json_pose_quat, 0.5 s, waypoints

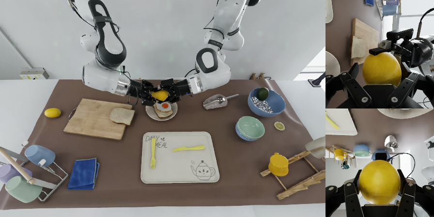R 488 -29 215, -7 86 -51, -100 -8 0, 63. L 486 -44 218, 8 -94 -34, 3 -34 94, 88. Camera 981 -35 795, -59 3 -81, 3 100 1
{"right": {"position": [0.488, -0.029, 0.215], "rotation": [0.336, -0.638, 0.588, 0.366], "gripper": 0.063}, "left": {"position": [0.486, -0.044, 0.218], "rotation": [0.573, 0.819, 0.033, 0.024], "gripper": 0.088}}

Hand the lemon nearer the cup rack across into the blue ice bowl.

{"right": {"position": [0.486, -0.029, 0.216], "rotation": [0.337, -0.640, 0.586, 0.365], "gripper": 0.023}, "left": {"position": [0.486, -0.044, 0.219], "rotation": [0.572, 0.819, 0.035, 0.023], "gripper": 0.024}}
